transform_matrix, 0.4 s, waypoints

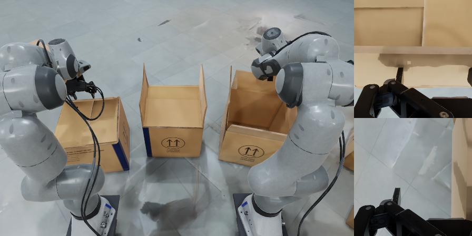R 647 -537 466, 33 -39 -86, -87 23 -44, 88. L 529 484 402, 2 0 -100, -11 99 0, 88. Camera -296 0 1214, 64 -1 -77, -2 -100 0
right matrix: -0.365 -0.871 0.329 0.647 -0.893 0.228 -0.388 -0.537 0.262 -0.435 -0.861 0.466; gripper: 0.088
left matrix: -0.994 -0.111 0.024 0.529 -0.111 0.994 -0.002 0.484 -0.023 -0.004 -1.000 0.402; gripper: 0.088

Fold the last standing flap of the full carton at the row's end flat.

right matrix: -0.294 -0.912 0.286 0.709 -0.946 0.236 -0.221 -0.539 0.134 -0.336 -0.932 0.463
left matrix: -0.994 -0.111 0.007 0.495 -0.111 0.994 0.000 0.480 -0.007 0.000 -1.000 0.352
